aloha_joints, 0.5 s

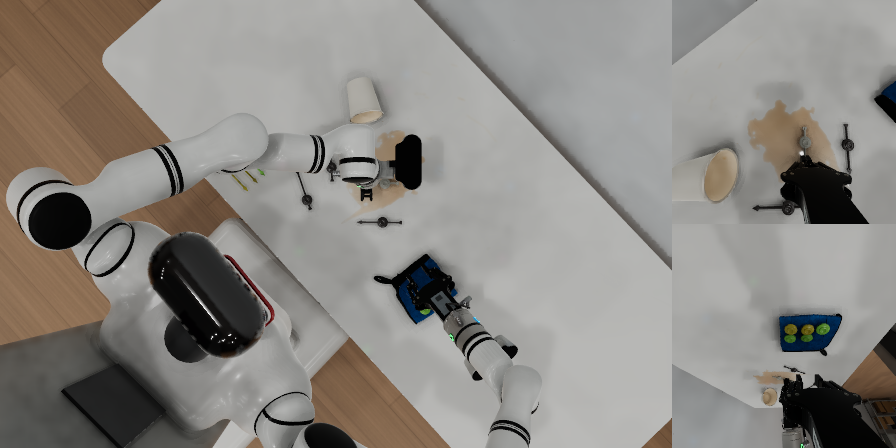R joints 23 67 32 67 146 -48 -113, 293 -205 91, 14 68 -72, -98 20 0, 29. L joints -83 -123 149 23 -85 -55 1, 369 -1 9, 7 -8 -99, -73 -68 0, 2. Camera 197 -74 1321, 5 5 -100, 69 -72 0
[-1.447, -2.155, 2.604, 0.402, -1.475, -0.951, 0.019, 0.03, 0.406, 1.166, 0.551, 1.178, 2.555, -0.832, -1.969, 0.47]

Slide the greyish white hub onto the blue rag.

[-1.421, -1.926, 2.667, 0.882, -1.411, -1.024, -0.134, 0.00, 0.494, 1.193, 0.488, 1.295, 2.503, -0.718, -1.856, 0.60]
